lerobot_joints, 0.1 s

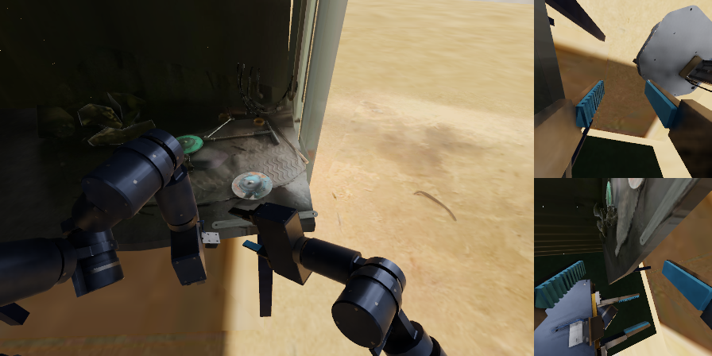R joints 121 -121 45 79 17 -53 -103, 483 159 98, 37 86 -34, -13 -31 -94, 91. L joints -134 -90 149 -122 -55 133 -35, 391 229 57, 0 -1 -100, -86 -51 1, 48. Torso joints 548. Base. Head 14 41. Camera 146 21 563, 73 18 -66, 24 -97 0
{"right_j1.pos": 120.7, "right_j2.pos": -121.5, "right_j3.pos": 45.1, "right_j4.pos": 79.2, "right_j5.pos": 17.3, "right_j6.pos": -53.1, "right_j7.pos": -103.3, "right_grip.pos": 99, "left_j1.pos": -134.2, "left_j2.pos": -89.6, "left_j3.pos": 148.8, "left_j4.pos": -121.9, "left_j5.pos": -55.2, "left_j6.pos": 132.6, "left_j7.pos": -34.6, "left_grip.pos": 52, "t1.pos": 548.4, "forward.pos": 0.0, "left.pos": 0.0, "turn_left.pos": 0.0, "pan.pos": 14.2, "tilt.pos": 41.2}

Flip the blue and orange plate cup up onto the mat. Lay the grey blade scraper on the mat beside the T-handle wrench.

{"right_j1.pos": 120.7, "right_j2.pos": -121.5, "right_j3.pos": 45.1, "right_j4.pos": 79.2, "right_j5.pos": 17.3, "right_j6.pos": -53.1, "right_j7.pos": -103.3, "right_grip.pos": 99, "left_j1.pos": -134.2, "left_j2.pos": -89.6, "left_j3.pos": 148.8, "left_j4.pos": -121.9, "left_j5.pos": -55.2, "left_j6.pos": 132.6, "left_j7.pos": -34.6, "left_grip.pos": 52, "t1.pos": 548.4, "forward.pos": 9.4, "left.pos": 2.4, "turn_left.pos": -0.5, "pan.pos": 14.2, "tilt.pos": 41.0}
